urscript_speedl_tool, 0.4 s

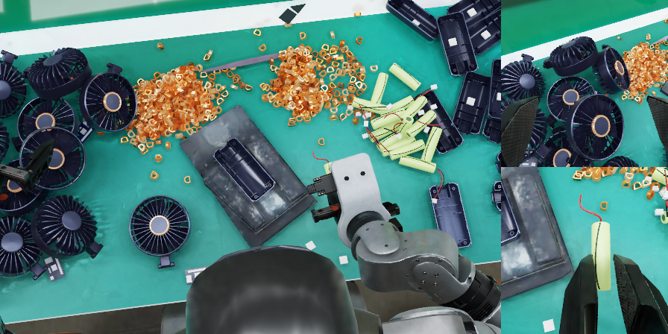R 118 836 149, -19 75 63, 96 -1 29, 14. L -282 725 192, 25 61 75, 96 -4 -28, 82. Camera 905, 0 98 21, 100 0 0

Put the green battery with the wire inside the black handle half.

speedl(in_tool([0.021, -0.047, 0.014, 0.12, 0.00, -0.13]), a=5) # right
rq_move(255) # right
speedl(in_tool([0.000, 0.000, 0.000, 0.00, 0.00, 0.00]), a=5) # left
rq_move(0) # left
